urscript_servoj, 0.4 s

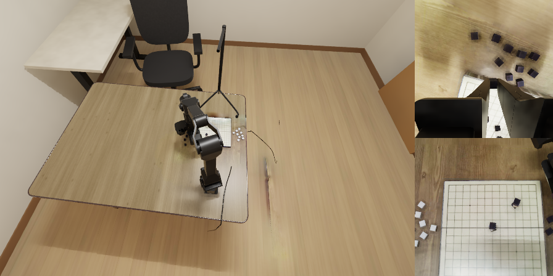R joints 24 95 63 -57 0 -86, 259 113 57, 0 0 -100, 94 33 0, 8. Camera -199 3 865, 48 4 -88, 9 -100 0
servoj([0.4131, 1.6577, 1.0917, -1.0010, -0.0039, -1.4932])
rq_move(232)

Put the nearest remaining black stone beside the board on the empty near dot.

servoj([0.4134, 1.6268, 1.1711, -1.1114, -0.0035, -1.4935])
rq_move(241)
